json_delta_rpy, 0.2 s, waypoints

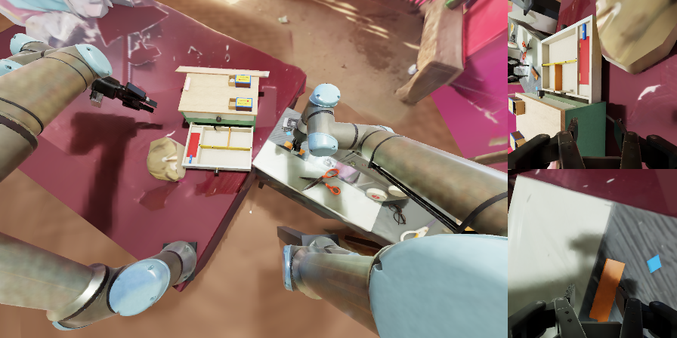R 486 -218 54, 0 1 -100, 95 -31 -1, 55. L 634 419 160, -6 -70 -71, 5 71 -71, 50. Camera 180 -2 680, 30 -3 -95, -3 -100 2

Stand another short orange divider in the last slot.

{"right": {"position": {"x": -5.2, "y": -44.3, "z": -12.3}, "rotation": {"roll": 0.0, "pitch": -0.5, "yaw": -14.4}}, "left": {"position": {"x": -0.1, "y": 0.1, "z": 0.1}, "rotation": {"roll": 0.1, "pitch": 0.0, "yaw": 0.0}}}
